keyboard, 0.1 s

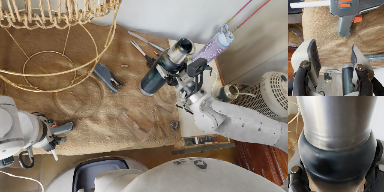R 276 488 363, -61 4 79, 79 0 62, 94. L -52 620 107, 32 93 15, -44 0 90, 49. Camera 705, 33 86 38, 93 -36 0

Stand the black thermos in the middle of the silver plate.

R> r2 x41
